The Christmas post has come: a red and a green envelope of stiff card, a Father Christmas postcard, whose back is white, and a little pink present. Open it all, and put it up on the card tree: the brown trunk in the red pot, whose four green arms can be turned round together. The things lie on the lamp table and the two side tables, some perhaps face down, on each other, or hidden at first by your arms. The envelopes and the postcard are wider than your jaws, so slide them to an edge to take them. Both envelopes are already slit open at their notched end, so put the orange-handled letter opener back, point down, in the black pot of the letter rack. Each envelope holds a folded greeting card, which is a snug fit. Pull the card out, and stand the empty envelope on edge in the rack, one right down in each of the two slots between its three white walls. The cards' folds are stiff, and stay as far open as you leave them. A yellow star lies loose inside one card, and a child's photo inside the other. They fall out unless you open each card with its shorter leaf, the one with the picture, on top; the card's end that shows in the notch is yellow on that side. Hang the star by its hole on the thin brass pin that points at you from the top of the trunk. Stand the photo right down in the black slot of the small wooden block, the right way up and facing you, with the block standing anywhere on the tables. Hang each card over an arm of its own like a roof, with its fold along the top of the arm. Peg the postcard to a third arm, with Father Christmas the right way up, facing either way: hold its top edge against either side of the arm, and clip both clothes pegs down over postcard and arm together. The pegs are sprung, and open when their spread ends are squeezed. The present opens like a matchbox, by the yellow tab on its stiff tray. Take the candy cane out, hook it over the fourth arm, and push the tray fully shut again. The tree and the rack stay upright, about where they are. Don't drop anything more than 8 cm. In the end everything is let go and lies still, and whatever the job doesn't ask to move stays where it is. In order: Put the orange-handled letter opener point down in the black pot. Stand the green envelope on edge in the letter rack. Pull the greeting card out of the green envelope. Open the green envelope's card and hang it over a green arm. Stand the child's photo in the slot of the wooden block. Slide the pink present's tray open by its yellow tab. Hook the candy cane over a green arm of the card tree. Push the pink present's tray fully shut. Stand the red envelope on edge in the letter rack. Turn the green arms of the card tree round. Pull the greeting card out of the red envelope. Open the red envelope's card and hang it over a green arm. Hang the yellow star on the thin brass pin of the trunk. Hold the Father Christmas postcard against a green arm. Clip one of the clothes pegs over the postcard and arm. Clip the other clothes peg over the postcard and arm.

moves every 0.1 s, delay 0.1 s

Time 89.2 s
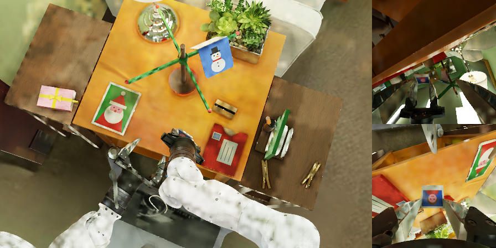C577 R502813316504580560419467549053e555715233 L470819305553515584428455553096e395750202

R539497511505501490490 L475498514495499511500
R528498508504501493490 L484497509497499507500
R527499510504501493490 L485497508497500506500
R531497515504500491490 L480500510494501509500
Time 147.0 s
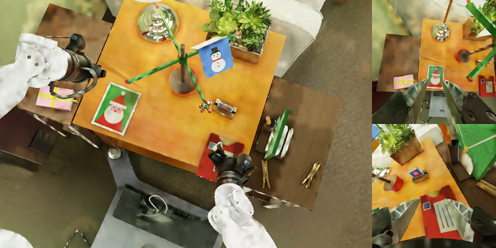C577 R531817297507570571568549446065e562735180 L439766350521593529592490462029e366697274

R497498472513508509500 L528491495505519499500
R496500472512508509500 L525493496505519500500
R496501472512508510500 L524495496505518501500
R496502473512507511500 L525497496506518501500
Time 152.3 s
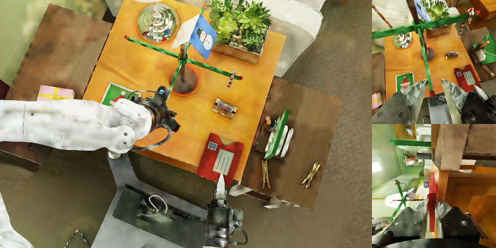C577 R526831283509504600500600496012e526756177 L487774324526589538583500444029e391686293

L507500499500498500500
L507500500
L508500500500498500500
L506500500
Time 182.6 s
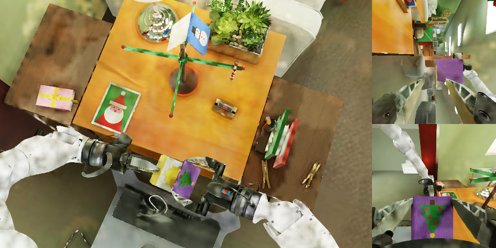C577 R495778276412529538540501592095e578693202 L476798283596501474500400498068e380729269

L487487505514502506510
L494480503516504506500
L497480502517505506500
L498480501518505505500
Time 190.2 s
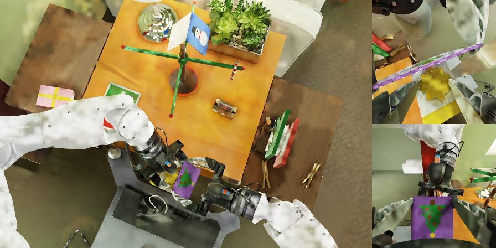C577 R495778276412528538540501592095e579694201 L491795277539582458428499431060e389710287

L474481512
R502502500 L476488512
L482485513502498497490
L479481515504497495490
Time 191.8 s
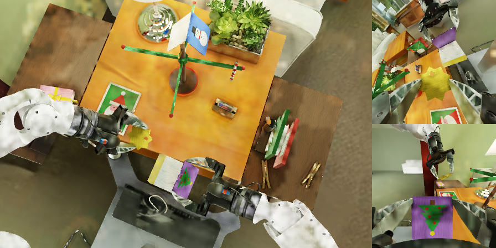C577 R495778276412529538540501592095e579694201 L468772306573568497452548427060e355690262

L488490530513492488490
L490491529512492488490
L493493529512492488490
L495494530513492489490
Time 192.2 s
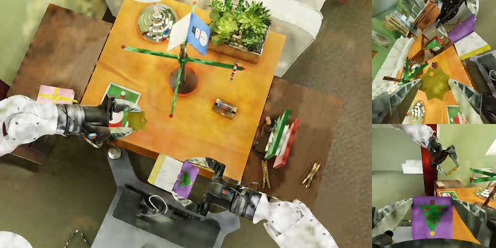C577 R495778276412529538540501592095e579694201 L465766320585549520473571435060e353689259

L498496529512492489490
L501497529512492488490
L504499528512491488490
L506500528512491489490
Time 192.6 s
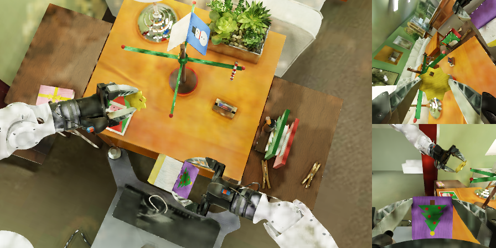C577 R495778276412529538540501592095e579694201 L466764333588528538495585448060e356693262

L509500528512491489490
L512501529512491489490
L514503526511491490490e517538510
L514502522509492491490e516537506
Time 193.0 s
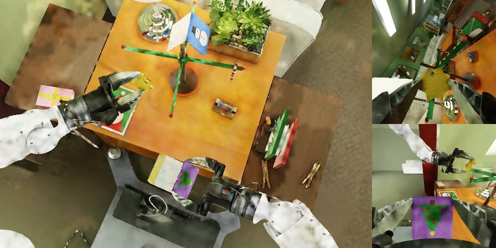C577 R495778276412529538540501592095e579694201 L471763344585507552514592464060e361704267

L510501518507493492490
L509501514506495495490
L509500512505496496490
L508499510504496496490
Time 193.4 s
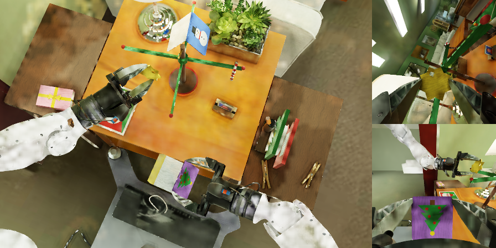C577 R495778276412529538540501592095e579694201 L475763349582497558523593472060e366713269

L506500508503497497490
L505500506502498498490
L504499506502498498490
L504498506503498498490
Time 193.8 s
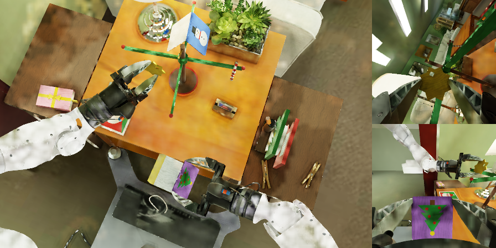C577 R495778276412529538540501592095e579694201 L477763351580493560527593476060e370717270

L504499506503498498490
L503499505502498498490
L502499503
L500498502
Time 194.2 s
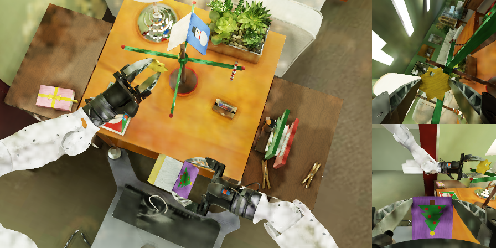C577 R495778276412529538540501592095e579694201 L478764353578489562529593479060e372719270

L500498501
L500498501
L500498501
L500498501
L500498501
hold
L501483490504501502490
L501468480507502504490
L512472484506502501490
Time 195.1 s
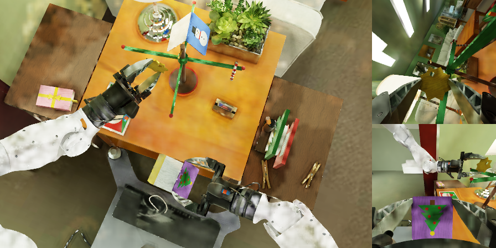C577 R495778276412529538540501592095e579694201 L478757350579488560526595484059e371718270

L521486493503502498490
L524493497502502498490
L513496501
L508501505501501499490
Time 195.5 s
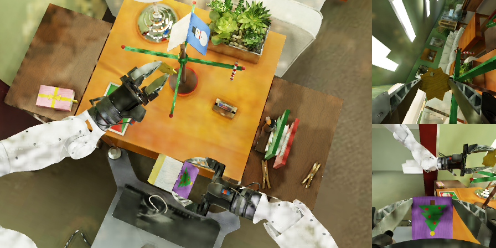C577 R495778276412529538540501592095e579694201 L486753348580485558528595487059e372718271

L507505507
L507505507
L506503506
L505503505500500499490
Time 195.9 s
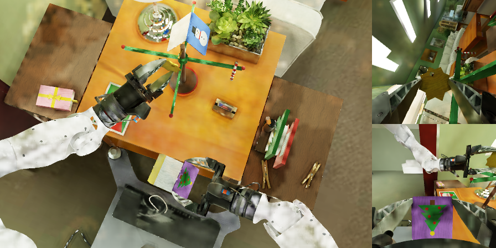C577 R495778276412529538540501592095e579694201 L488755350580484558529595487059e374720272

L504502503e505507499
L503501504
L502502506
L502502506
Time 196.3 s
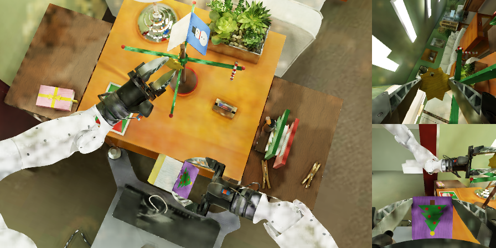C577 R495778276412529538540501592095e579694201 L489756352580483558530595487059e376722272

L501500504
hold
hold
hold
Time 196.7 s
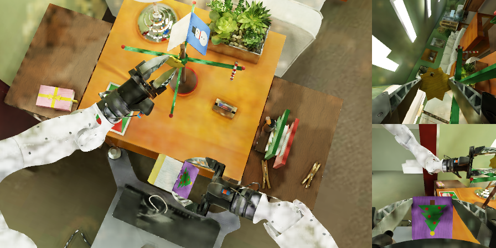C577 R495778276412529538540501592095e579694201 L490756353580483558529595487059e377722273

hold
L501501504
L503501506
L503500505
L502500504
L502501506
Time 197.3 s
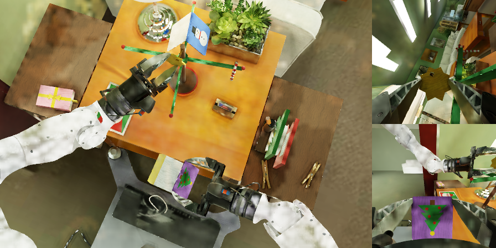C577 R495778276412529538540501592095e579694201 L491756355580483558529595487059e378723273

L502500505
L503500505
L503502506
L502501504
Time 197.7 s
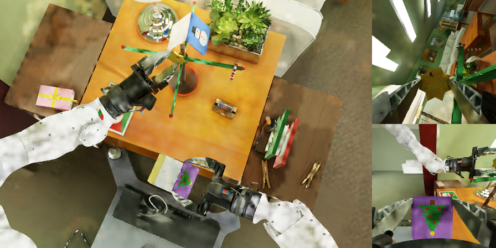C577 R495778276412529538540501592095e579694201 L492756357580483558530595487059e380723274

hold
hold
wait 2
L501501502
L502502504
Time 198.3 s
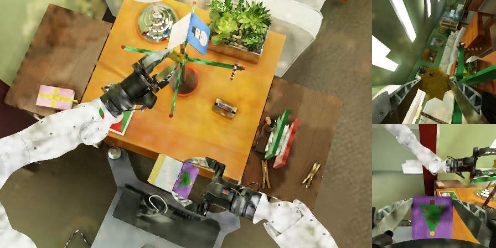C577 R495778276412529538540501592095e579694201 L492757358580483558530595487059e381724274

L503502505
L503502505
L502501503
hold
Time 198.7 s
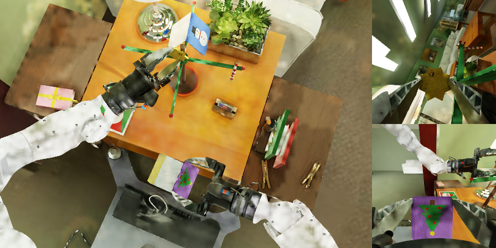C577 R495778276412529538540501592095e579694201 L493757359580483558530595487059e382724275

L500500500500500500518
L500500500500500500518
L500500500500500500515
hold
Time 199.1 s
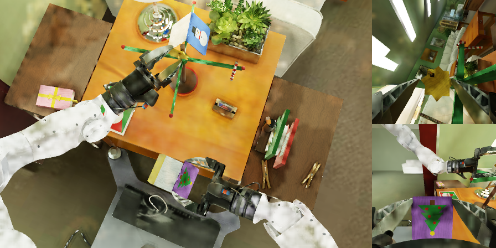C577 R495778276412529538540501592095e579694201 L493757359580483558530595487076e382724275

hold
hold
hold
L491500488
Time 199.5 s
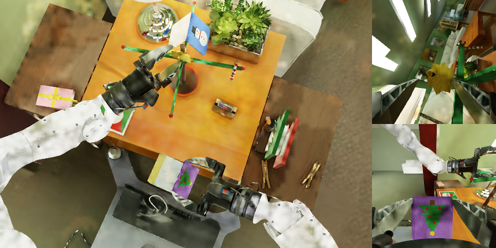C577 R495778276412529538540501592095e579694201 L492757359580483558530595487076e380723274

L482500477
L479508476493500501475
L481515480486500501475
L482517485483500501485
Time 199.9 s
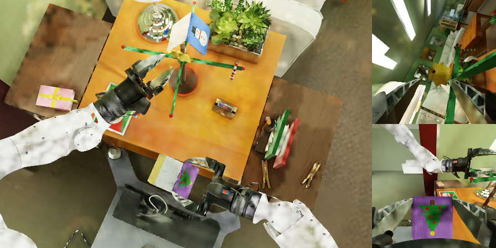C577 R495778276412529538540501592095e579694201 L484760351579491560529592475052e373719271

L483519487481499501500
L483518489480498500500
L483517488480497500500
L483518488481497501500
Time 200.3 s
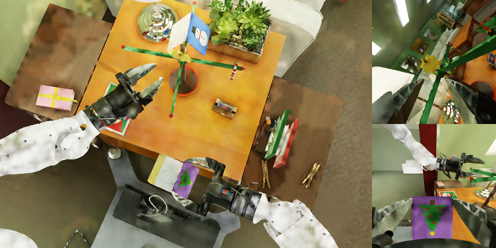C577 R495778276412529538540501592095e579694201 L478767348578507563530583453051e366714268

L483518488481496501500
L482518489481495501500e487489490
L483518489482495500500e489490490
L482518490482493500500
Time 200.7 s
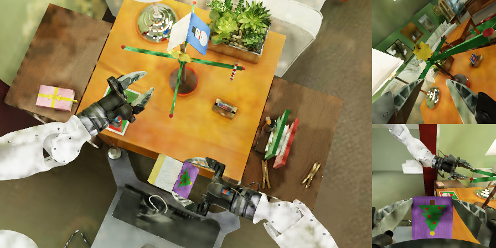C577 R495778276412529538540501592095e579694201 L471775344573525563533568434051e361708265

L482519489482493501500
L483517489482493501500
L482518490482492501500
L483518490483491501500
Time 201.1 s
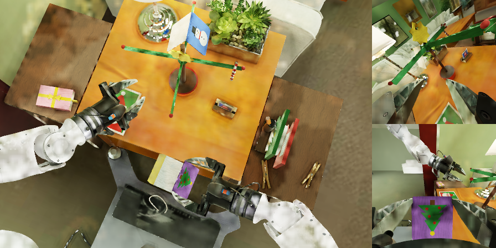C577 R495778276412529538540501592095e579694201 L462784340564546562542546422051e358704263

L483518489483490501500
L483518489483490501500
L482517489484490501500
L482517490485489501500
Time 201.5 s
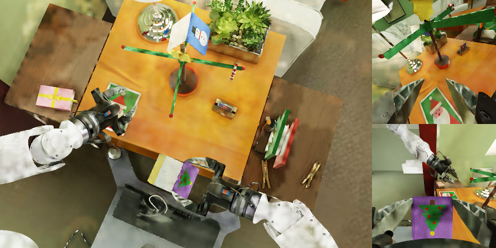C577 R495778276412529538540501592095e579694201 L456791336556559558552529420051e357701262

L482518490485488501500
L482518491485488502500
L482518491485487503500
L483516492487486502500
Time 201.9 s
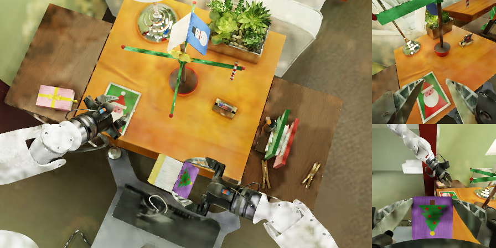C577 R495778276412529538540501592095e579694201 L448799332543574552566513426051e357701262

L485516491487486502500
L483518490487486503500
L483518491488486503500
L484516493490487503500
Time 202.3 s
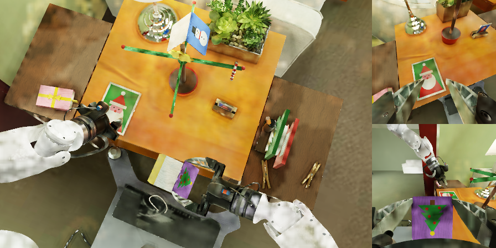C577 R495778276412529538540501592095e579694201 L441806328530584545580503440051e358703263

L486513494491488503500
L489511495493490502500e503511499
L494506499497495501500e501509498
L494507496497496502500
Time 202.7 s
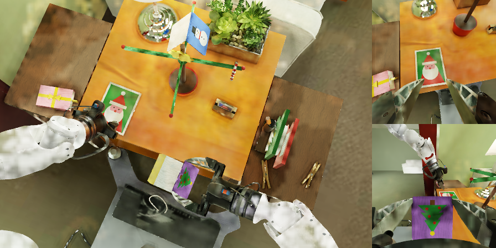C577 R495778276412529538540501592095e579694201 L437810326522589540587500451051e359706263

L493507496496495502500
L495506496496495501500
L494505498497495502500
L495505498498496502500
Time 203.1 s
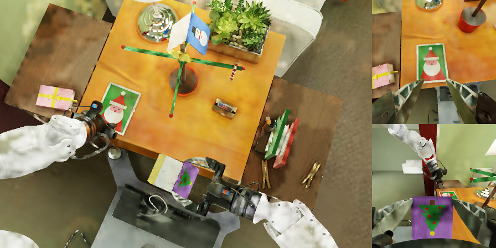C577 R495778276412529538540501592095e579694201 L434813324517592536591500458051e360708263

L496505498498496501500
L495505498497496501500
L496503499498497501500
L498501500
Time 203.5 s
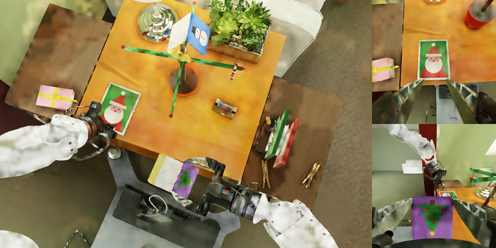C577 R495778276412529538540501592095e579694201 L433814324514593534593500462051e361709263

hold
hold
hold
L504505513499500501500
L510510526498500501500
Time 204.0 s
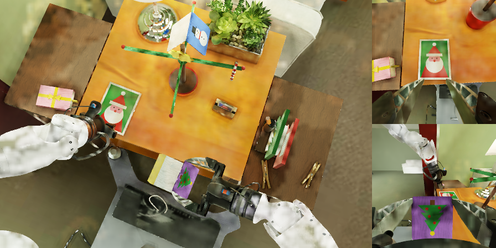C577 R495778276412529538540501592095e579694201 L434816326513593533593500462051e364712265

L512510533498500500500
L511509534498500501500
L510510535
L512510533499499501500
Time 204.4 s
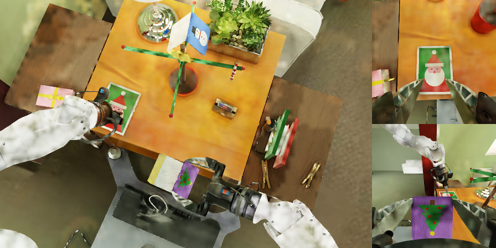C577 R495778276412529538540501592095e579694201 L439820339512594530593500462051e373720271

L510511532497499501500
L511511533
L509509533498499501500
L509510530497500502500
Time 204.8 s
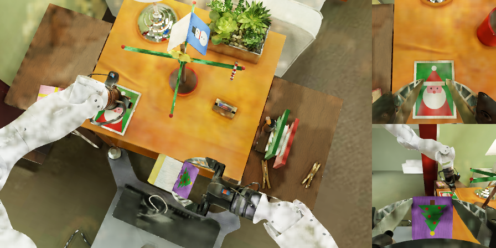C577 R495778276412529538540501592096e579694201 L443824349512596527593499462051e384724276

L509508529
L507507525499499501500
L504507519e526493516
L502504513e518491513
